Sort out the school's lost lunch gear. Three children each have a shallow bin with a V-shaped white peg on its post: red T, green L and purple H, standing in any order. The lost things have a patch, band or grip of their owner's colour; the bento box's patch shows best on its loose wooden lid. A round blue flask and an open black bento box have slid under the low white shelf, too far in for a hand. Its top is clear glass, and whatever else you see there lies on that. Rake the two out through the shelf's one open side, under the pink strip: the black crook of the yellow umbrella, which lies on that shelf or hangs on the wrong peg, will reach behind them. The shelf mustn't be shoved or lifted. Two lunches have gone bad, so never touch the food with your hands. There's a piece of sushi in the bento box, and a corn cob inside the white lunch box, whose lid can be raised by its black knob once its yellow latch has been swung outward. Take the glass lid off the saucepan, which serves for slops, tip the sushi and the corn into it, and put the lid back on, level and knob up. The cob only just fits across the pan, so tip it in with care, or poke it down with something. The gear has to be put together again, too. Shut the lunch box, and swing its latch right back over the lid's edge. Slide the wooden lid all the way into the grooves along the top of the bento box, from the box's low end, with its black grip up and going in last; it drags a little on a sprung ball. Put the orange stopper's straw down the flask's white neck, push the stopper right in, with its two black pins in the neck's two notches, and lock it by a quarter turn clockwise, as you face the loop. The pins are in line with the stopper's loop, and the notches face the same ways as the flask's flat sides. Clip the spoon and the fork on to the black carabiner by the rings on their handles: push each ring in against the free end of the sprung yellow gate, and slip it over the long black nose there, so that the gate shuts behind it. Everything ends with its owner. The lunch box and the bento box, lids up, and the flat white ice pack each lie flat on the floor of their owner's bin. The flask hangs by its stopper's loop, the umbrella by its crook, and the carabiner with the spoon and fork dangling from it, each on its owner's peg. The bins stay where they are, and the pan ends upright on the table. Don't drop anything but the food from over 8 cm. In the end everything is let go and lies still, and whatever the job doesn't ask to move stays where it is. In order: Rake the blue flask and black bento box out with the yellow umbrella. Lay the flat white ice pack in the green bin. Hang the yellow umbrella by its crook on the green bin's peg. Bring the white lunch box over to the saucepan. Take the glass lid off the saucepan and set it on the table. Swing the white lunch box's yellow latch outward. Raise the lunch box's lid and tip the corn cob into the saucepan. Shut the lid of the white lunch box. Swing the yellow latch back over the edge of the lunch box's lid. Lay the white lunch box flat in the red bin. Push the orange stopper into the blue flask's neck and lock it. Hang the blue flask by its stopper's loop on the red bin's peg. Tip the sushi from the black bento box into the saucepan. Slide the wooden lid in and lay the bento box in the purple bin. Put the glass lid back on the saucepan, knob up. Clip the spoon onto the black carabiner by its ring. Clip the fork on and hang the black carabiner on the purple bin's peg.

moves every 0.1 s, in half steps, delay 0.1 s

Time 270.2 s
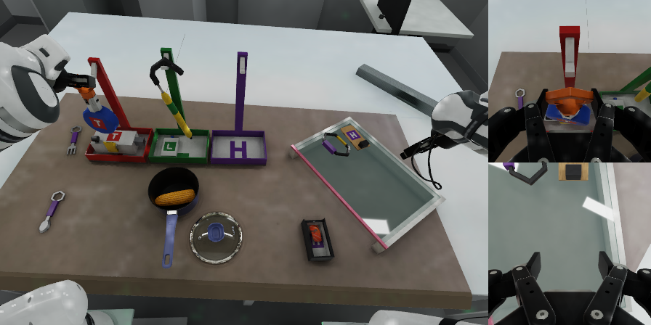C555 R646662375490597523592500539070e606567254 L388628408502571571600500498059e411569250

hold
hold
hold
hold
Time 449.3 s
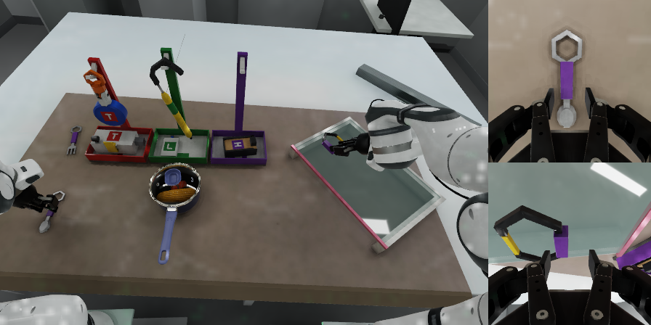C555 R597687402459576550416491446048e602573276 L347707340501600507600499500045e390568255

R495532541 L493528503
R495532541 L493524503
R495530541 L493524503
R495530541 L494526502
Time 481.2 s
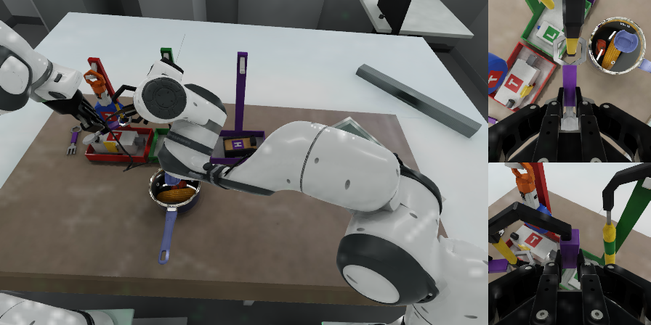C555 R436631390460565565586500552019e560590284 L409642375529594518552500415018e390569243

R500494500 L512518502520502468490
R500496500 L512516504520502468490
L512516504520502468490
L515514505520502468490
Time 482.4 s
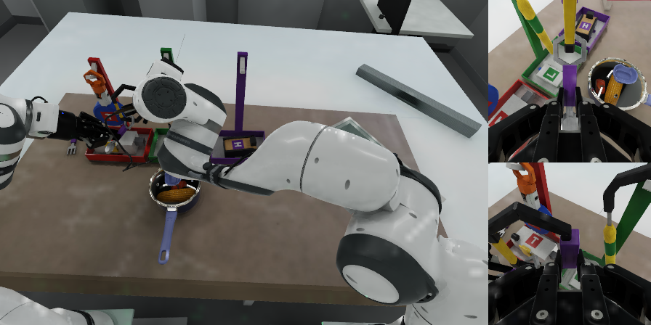C555 R436630390460565565585500552019e560590284 L414651377563568538552499415018e380571239

L509496505511502485490
L507494506510502487490
L506490504508502493490
L503490503507502495490
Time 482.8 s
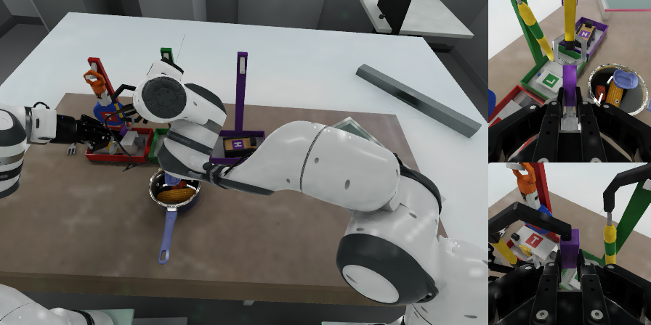C555 R436631390460565565585500552019e560590284 L415652378567562541552499415018e378572239

L503488503505502496490
L503488503
L501488504
L501488502
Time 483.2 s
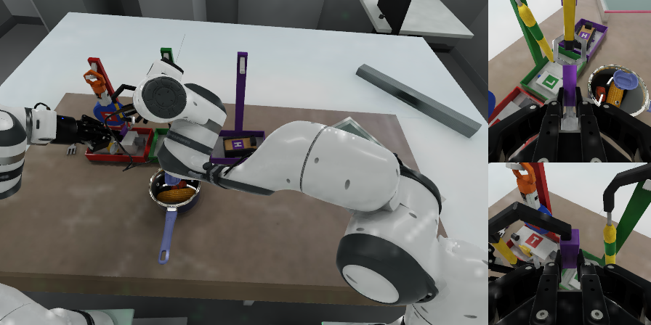C555 R436631390460565565585500552019e560590284 L415652378568561541552499415018e377572240

L501488502
L501490502
L501492502
L501496502
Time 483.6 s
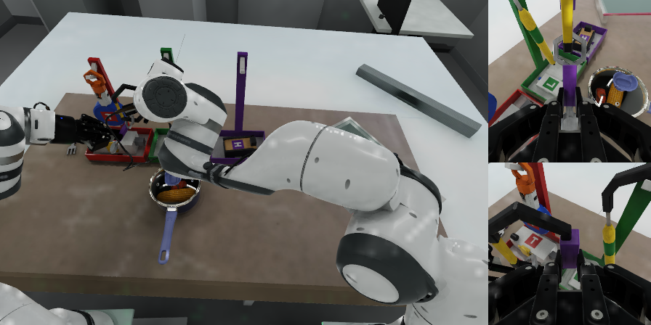C555 R436631390460565565585500552019e560590284 L415651378569559542552500414018e376572239

hold
hold
hold
L498500501500500500527
L499500503500500500527
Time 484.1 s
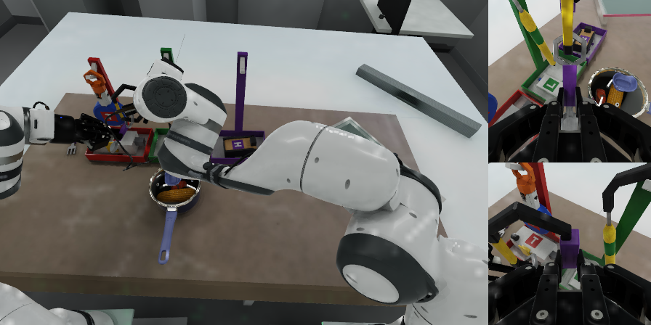C555 R436631390460565565585501552019e560590284 L415650378569559542552500414018e376572239

L499500503500500500527
L498500501500500500519
L476482488500500500507
L453462474
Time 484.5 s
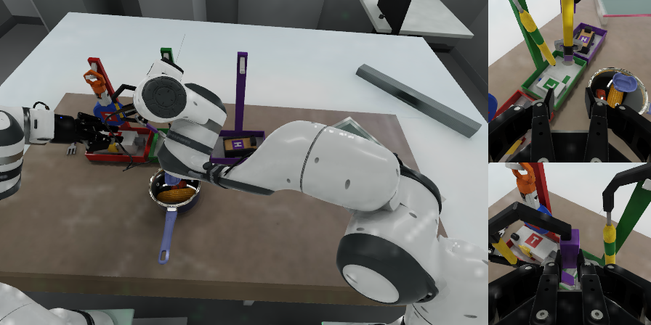C555 R436631390460565565585500552019e560590284 L415650378569559542552500414044e376572238

L435454468498498501500
L422452467495494504500
L420472483488486507500
L425494500480480510500
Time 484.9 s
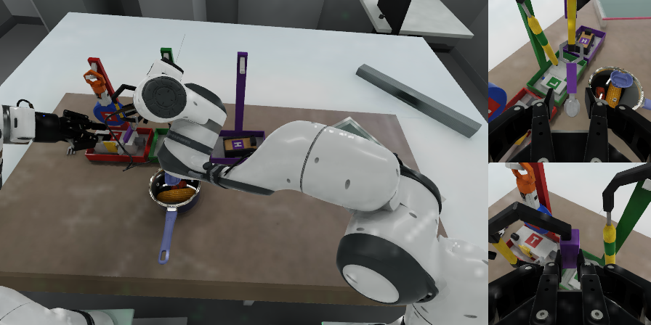C555 R436631390460565565585500552019e560590284 L407645375569558543552501415044e376574234

L425520522473472513500
L423540539467468515500
L433544542470472516500
L426556553469468519500
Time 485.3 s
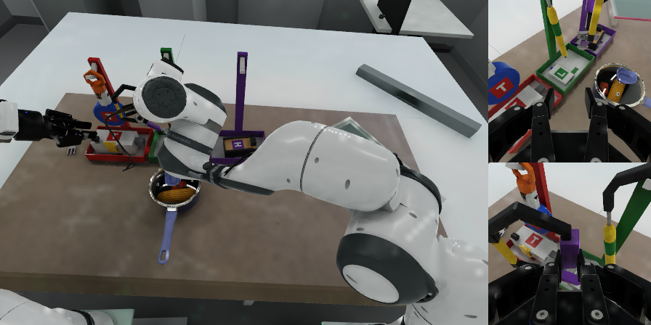C555 R436631390460565565585500552019e560590284 L398644376564561546562495421044e377574232

L421564560466466522500
L427558555470470521500
L424560558467468520500
L419560561465466520500
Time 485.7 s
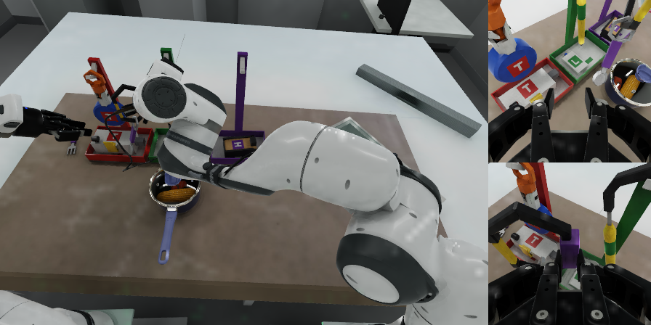C555 R436631390460565565585500552019e560590284 L390649382555569547572490431044e381571239

L426554553469468519500
L422556557467468520500
L418560559467464520500
L426554553471468518500
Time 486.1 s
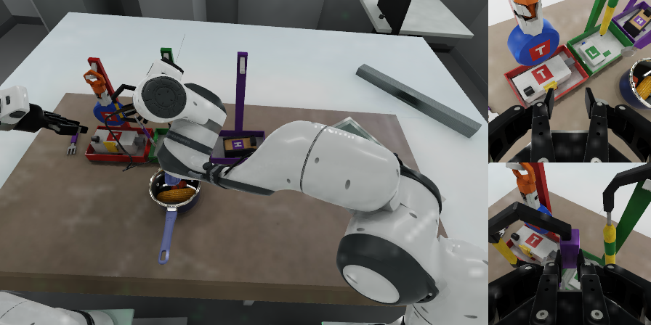C555 R436630390460565565585500552019e560590284 L382655388545577546581486444044e384569249

L422558557469468519500
L418562559467466520500
L424556552470468516500
L422560557468466517500
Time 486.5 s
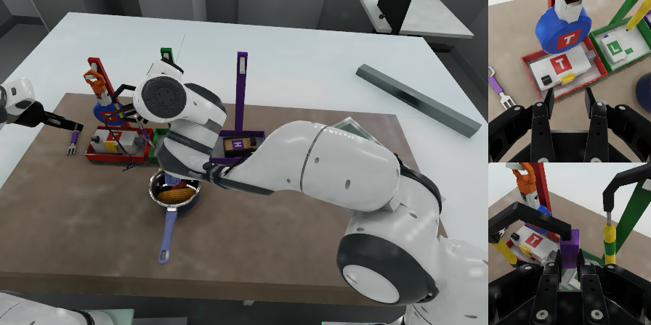C555 R436630390460565565585500552019e560590284 L373660393534584542589485457044e387569259

L418564559466464518500
L428558551470470516500
L425560554468468517500
L421564555465466516500
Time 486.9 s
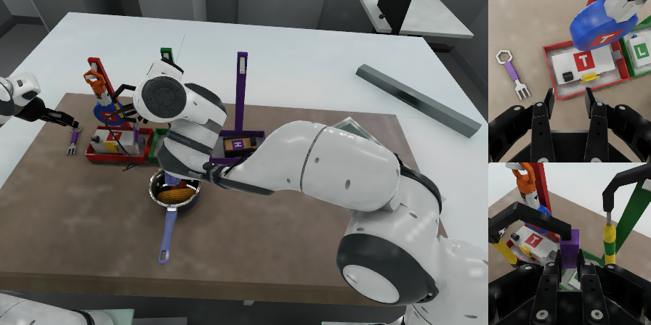C555 R436630390460565565585500552019e560590284 L364665400524590537595486473044e390570270

L429558548469470514500
L422560553467468515500
L416566553465466516500
L424560546467470515500
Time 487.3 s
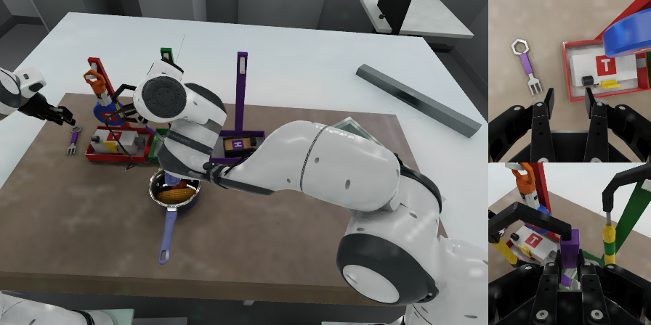C555 R436630390460565565586500552019e560590284 L356670406516594530598487487044e392573282

L417564551468468517500
L413568552466464518500
L426558542470470516500
L426568542470472516500
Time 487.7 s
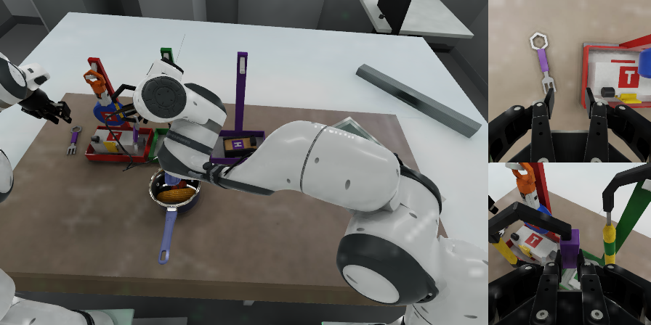C555 R436630390460565565585500552019e560590284 L348675412509597521600491503044e393579294

L426576542472472516500
L437568532475476514500
L447578523479482513500
L459580516483486511500
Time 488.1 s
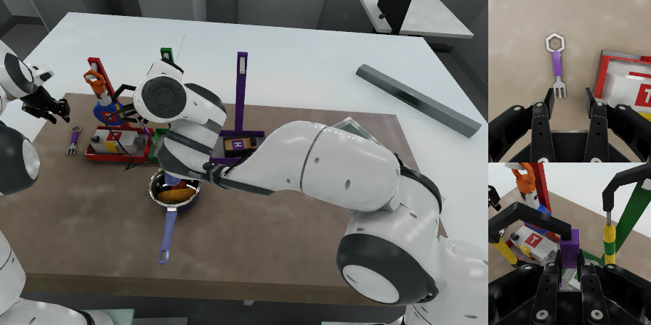C555 R436631390460565565585500552019e560590284 L342681417503599514599495513044e393586304

L467580509486488508500
L473570507488490507500
L474564506490492506500
L478560509491492506500
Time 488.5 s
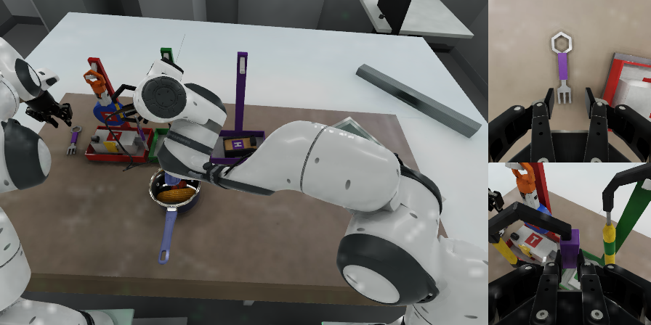C555 R436631390460565565585500552019e560590284 L339688418501600510599497515044e393590309

L480558508493492505500
L482556509495492504500
L484556509495492504500
L486552508494492502500
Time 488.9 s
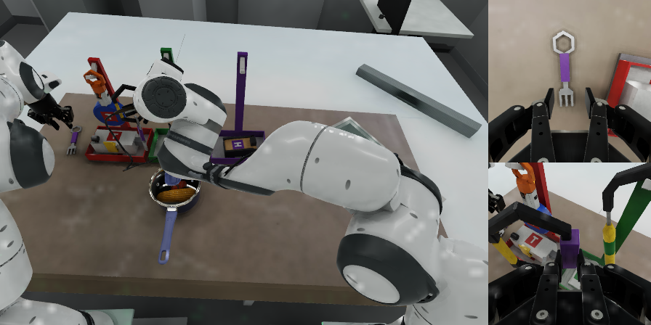C555 R436631390460565565585500552019e560590284 L339691418500600509599499516044e393591311

L486552508494492502500
L486554508494492502500
L486550508496492501500
L486546508496492501500
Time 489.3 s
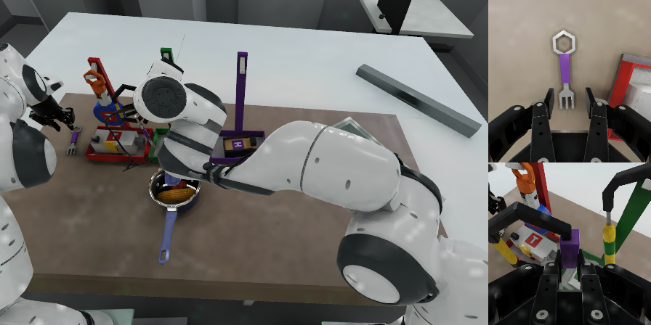C555 R436631390460565565585500552019e560590284 L338693418500600508599499515044e393592311

L486542508496492501500
L487538505496492501500
L488538507496492501500
L490538506496492501500
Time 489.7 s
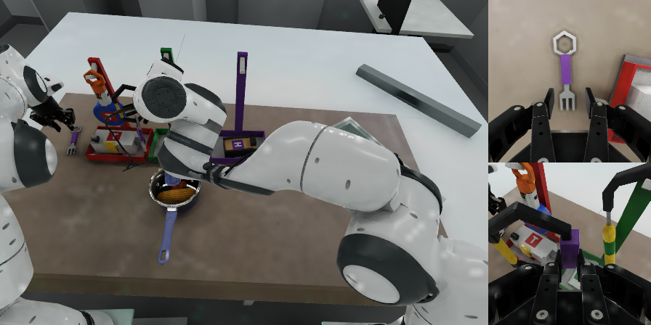C555 R436631390460565565585500552019e560590284 L338694418499600508599499516044e393593312

L490534506496494501500
L490524506
L493512505
L497500503
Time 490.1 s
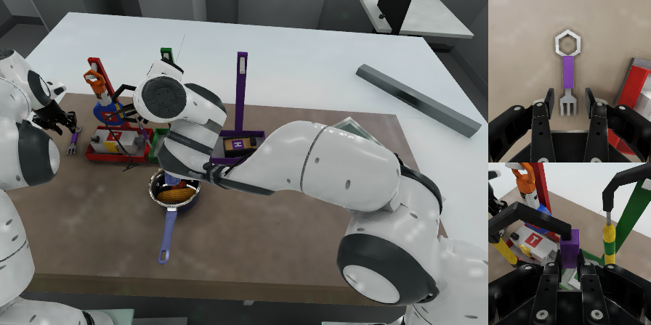C555 R436631390460565565585500552019e560590284 L337699419499600507598500519044e392595314

L500492500
L501492497
L502494495
L503496492
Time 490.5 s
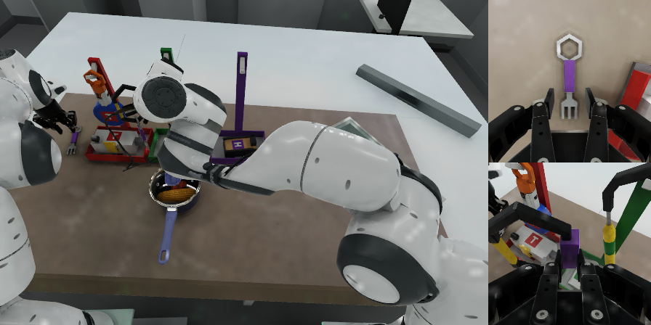C555 R436631390460565565585500552019e560590284 L337699420498600507598500519044e392596315

L503496490
L503496490
L503496490
L503496490
L503496490
L501496493
L501498493
L500498494
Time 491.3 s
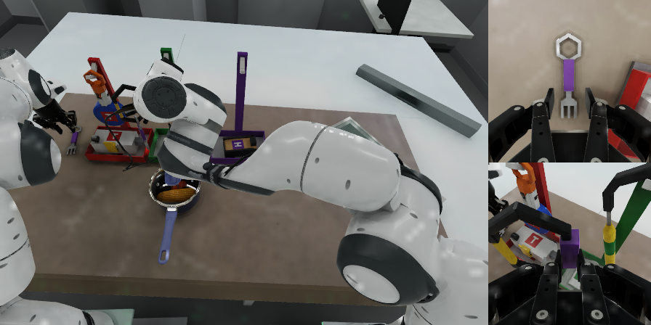C555 R436630390460565565585500552019e560590284 L337699420499600507598500519044e392596315

L500500494
L500502494
L500502496
hold
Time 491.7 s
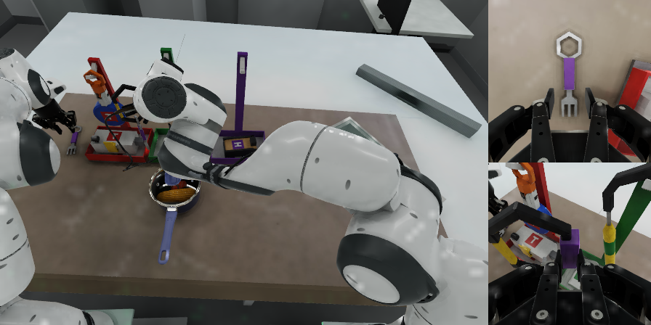C555 R436630390460565565585500552019e560590284 L337698419499600507598500519044e392595314

hold
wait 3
L501516504
L500532504
L500546506
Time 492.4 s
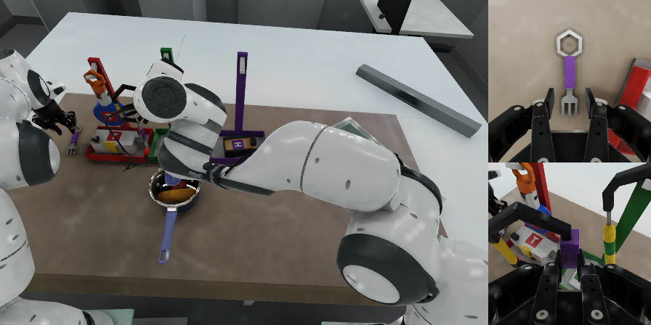C555 R436631390460565565585500552019e560590284 L337699419499600506598500519044e392595314

L500556511
L497548514
L496548517
L492546518
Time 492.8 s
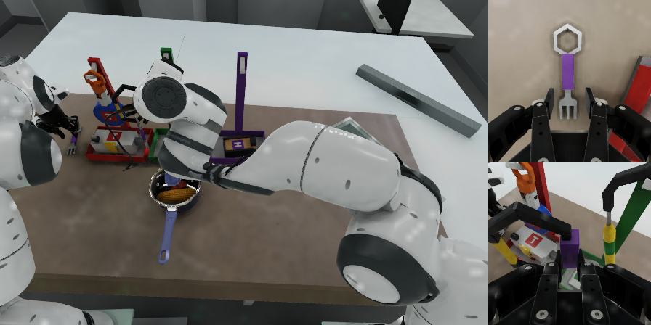C555 R436631390460565565585500552019e560590284 L338704418498600506598501519044e392596315

L492544518
L492540518
L495536519
L495534519
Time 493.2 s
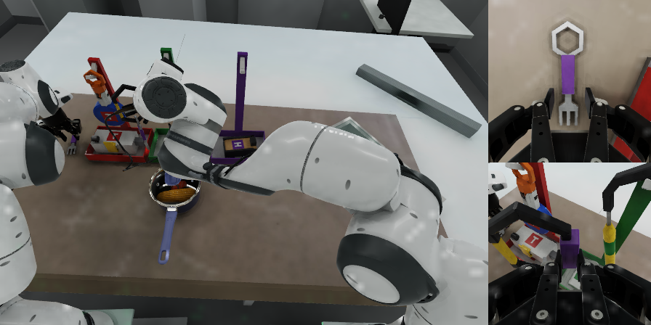C555 R436631390460565565585500552019e560590284 L337708418497600505598502518044e392598316

L495532519
L495532519
L495530519
L495528519
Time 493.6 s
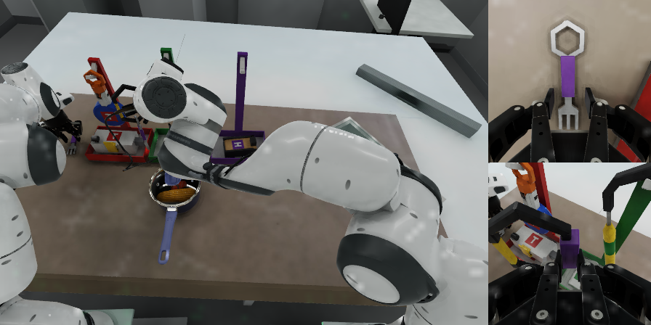C555 R436631390460565565585500552019e560590284 L337710418497600505598502518044e392599317

L495526519
L495522519
L497520519505500496500
L497520519505500496500
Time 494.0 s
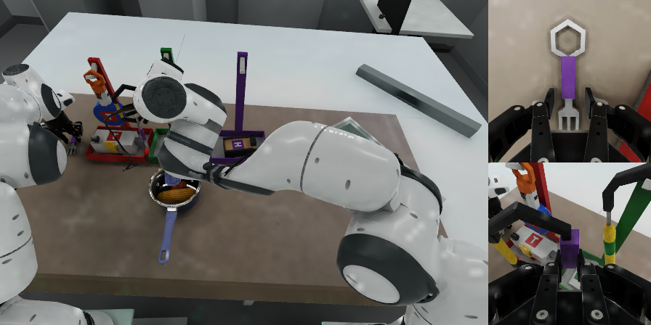C555 R436631390460565565585500552019e560590284 L337711418497600505598502518044e392599318

L497520519505500496500
L496518517
L495512515
L496506512
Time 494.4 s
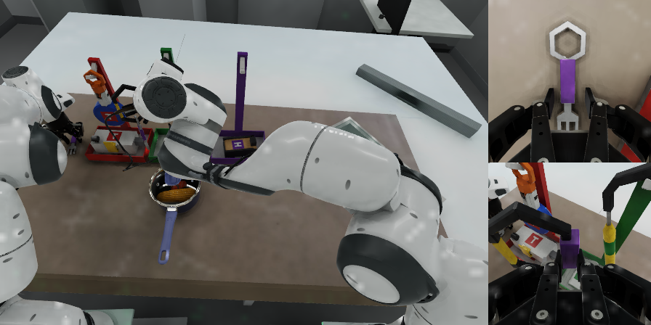C555 R436631390460565565585500552019e560590284 L337712418498600506598500519044e391600318

L497506510
L499506507
L499506503
L500506500
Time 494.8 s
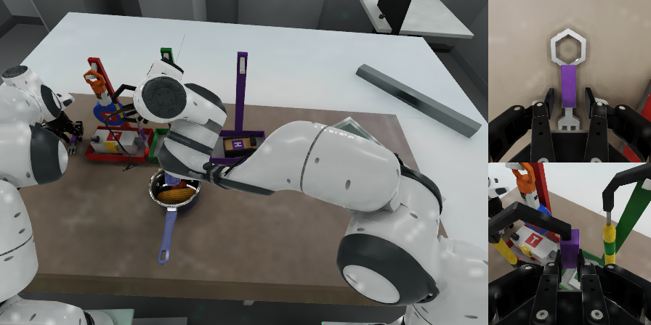C555 R436631390460565565585500552019e560590284 L337712420498600507598500518044e391601319

L501506497
L500500496
L502494495
L502492495
L502490495
L502490495
L502490495
L502490495
L502490495
L502490495
L500490496
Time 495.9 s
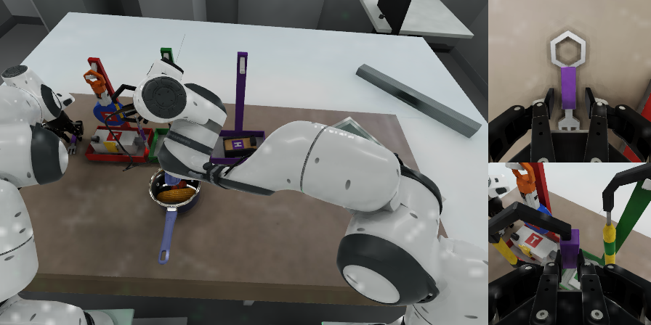C555 R436631390460565565585500552019e560590284 L337712421499600508598500518044e391601319

L500490496
L498492494
L498494494
L498494494
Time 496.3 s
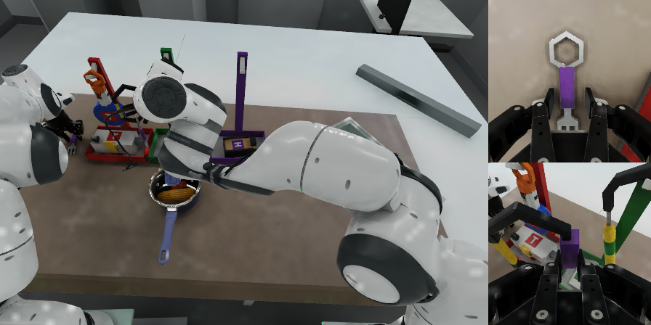C555 R436631390460565565585500552019e560590284 L337712421499600507598500518044e391601319

L500494494
L500496496
L502496495
L503496497
L503496497
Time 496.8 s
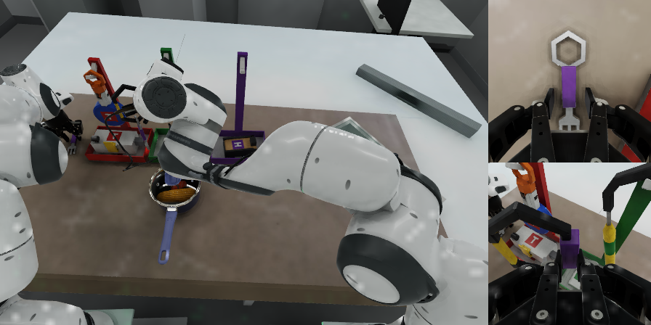C555 R436631390460565565585500552019e560590284 L337711420499600507598500518044e391601319

L502498495
L500500496
L500502496
L503502497
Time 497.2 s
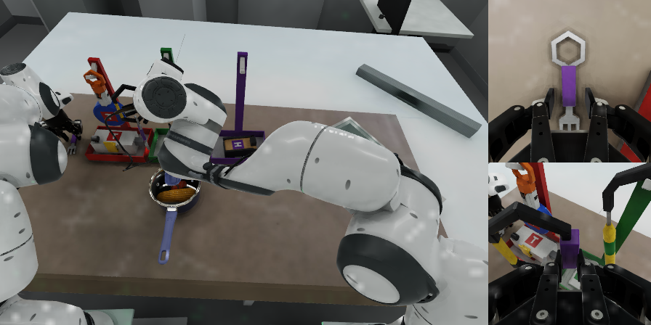C555 R436631390460565565585500552019e560590284 L336711420499600507598500518044e391601319

L503502497
L503502497
L503502497
L503502497
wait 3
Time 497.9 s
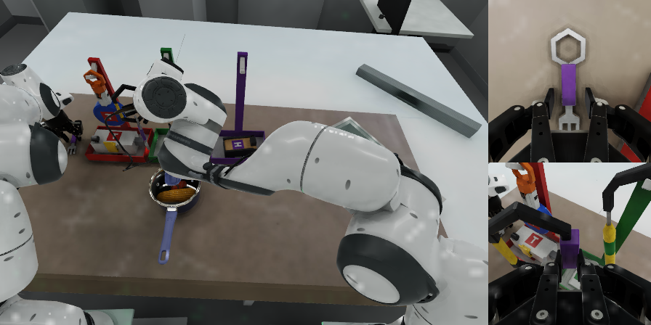C555 R436631390460565565585500552019e560590284 L337711420499600506598500518044e391601319

hold
hold
L499500503500500500460
L499500503500500500460
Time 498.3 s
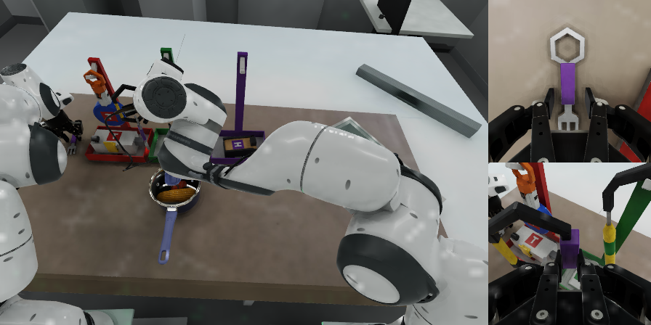C555 R436631390460565565585500552019e560590284 L337711420499600506598500518044e391600318

L499502503500500500460
L499502503500500500471
L499502503500500500483
L499502503500500500483
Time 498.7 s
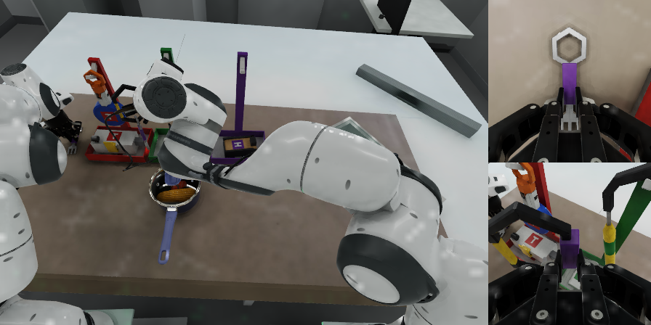C555 R436631390460565565585500552019e560590284 L337711420499600506598500518018e391600318

L499502503500500500483
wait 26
L500464494
L499426487
L506392472500506500490
L516364453500512500490
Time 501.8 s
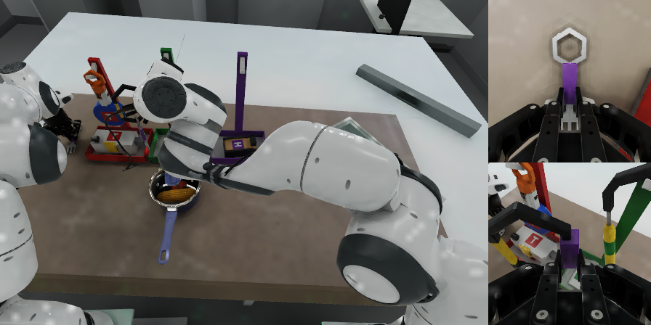C555 R436631390460565565585500552019e560590284 L336709421498600507598500518018e391599318

L536352423499524498490
L539388424499522498490
L554398403499532496490
L562406385499540496490
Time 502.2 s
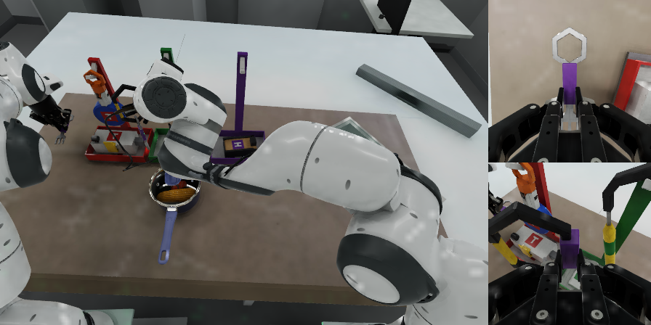C555 R436631390460565565585500552019e560590284 L337691417497600507599502511018e391591310

L570398369499548496490
L561420389500538494490
L567414383501542491490
L568412378500546494490
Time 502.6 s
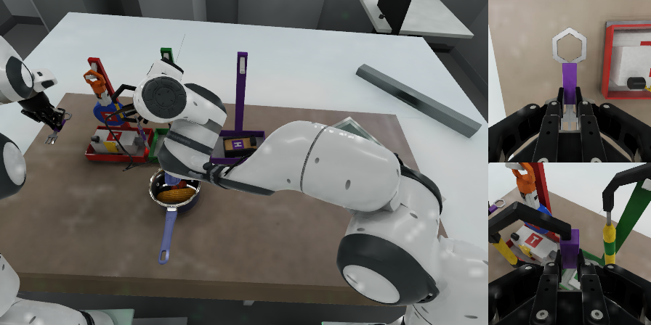C555 R436631390460565565585500552019e560590284 L343678406497600506600503495018e392580296

L578402372500554494490
L571424396500542494490
L579420397501544493490
L588420398501550493490
